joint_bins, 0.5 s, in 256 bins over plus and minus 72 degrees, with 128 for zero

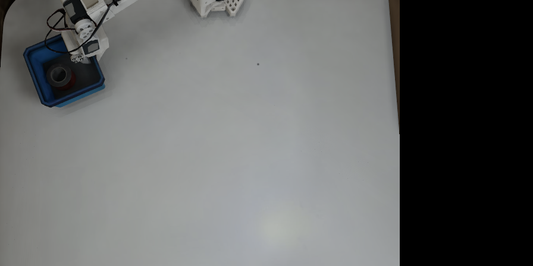R joints 63 23 -14 71 -3, 122 -243 57, 6 -16 -99, -36 92 -17, 2. Camera 381 -44 713, -18 0 -98, 4 100 -1

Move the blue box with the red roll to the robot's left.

128 128 127 129 128 0
